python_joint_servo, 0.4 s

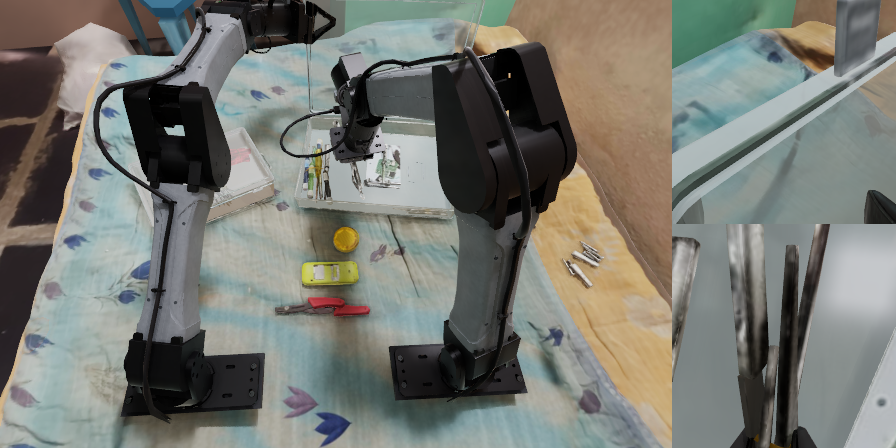R joints 19 119 83 -35 3 8, 440 -70 65, 33 6 -94, 18 -98 0, 14. L joints -9 152 148 -19 45 6, 653 -10 249, 53 -80 -27, -79 -59 18, 61. Camera -34 -3 603, 49 -4 -87, -5 -100 1
right.servo_j([0.329, 2.076, 1.450, -0.607, 0.048, 0.136])
right.gripper.move(0.014)
left.servo_j([-0.151, 2.654, 2.583, -0.329, 0.791, 0.108])
left.gripper.move(0.061)

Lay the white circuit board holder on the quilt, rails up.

right.servo_j([0.339, 2.124, 1.408, -0.544, 0.052, 0.154])
right.gripper.move(0.000)
